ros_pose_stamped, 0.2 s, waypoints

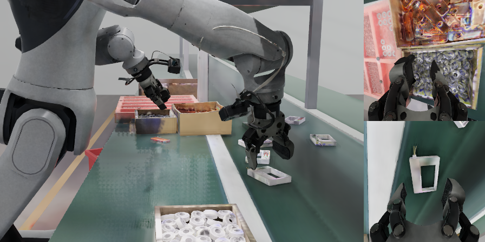R 492 -344 35, 11 20 -97, 90 39 19, 74. L 253 179 80, 51 30 -81, 2 -94 -34, 27. Camera 282 -1275 309, 2 98 -19, 100 -2 0
right_pose: {position: {x: 0.4919, y: -0.3438, z: 0.0349}, orientation: {x: -0.538, y: -0.835, z: -0.117, w: 0.008}}
right_gripper: {position: 0.0736}
left_pose: {position: {x: 0.2530, y: 0.1787, z: 0.0805}, orientation: {x: -0.950, y: 0.034, z: -0.260, w: 0.168}}
left_gripper: {position: 0.0274}

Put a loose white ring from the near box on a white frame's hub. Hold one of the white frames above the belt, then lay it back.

right_pose: {position: {x: 0.5011, y: -0.3510, z: 0.0370}, orientation: {x: -0.534, y: -0.838, z: -0.114, w: -0.001}}
right_gripper: {position: 0.0732}
left_pose: {position: {x: 0.2530, y: 0.1786, z: 0.0805}, orientation: {x: -0.951, y: 0.034, z: -0.260, w: 0.167}}
left_gripper: {position: 0.0269}
